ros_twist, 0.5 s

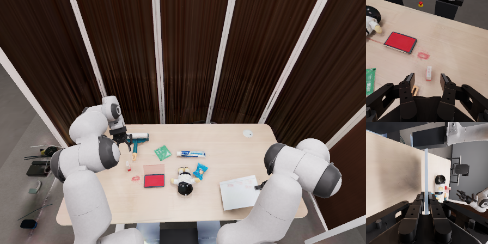R 324 -439 113, -3 91 -41, -1 41 91, 7. L 549 324 146, -55 -20 -81, -37 93 1, 49. Camera -105 19 1128, 67 -4 -74, -2 -100 3

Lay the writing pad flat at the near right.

right_twist: {linear: {x: 0.000, y: 0.000, z: 0.001}, angular: {x: 0.00, y: 0.00, z: 0.00}}
right_gripper: {position: 0.000}
left_twist: {linear: {x: 0.000, y: -0.001, z: -0.001}, angular: {x: 0.00, y: 0.00, z: 0.00}}
left_gripper: {position: 0.050}
